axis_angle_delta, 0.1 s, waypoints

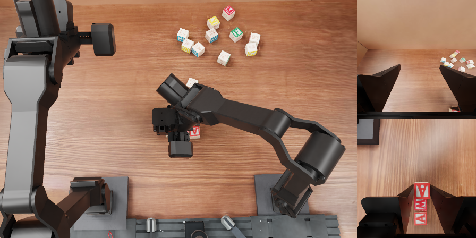R 196 56 48, -1 38 -92, 100 2 0, 30. L 350 251 314, 76 -1 -65, -2 -100 0, 86. Camera -49 32 894, 31 0 -95, -2 -100 -1

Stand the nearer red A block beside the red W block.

right position: 0.0 -0.3 -1.9; rotation: -0.26 0.06 0.96 0.7; gripper: 2.5
left position: 0.0 0.0 0.0
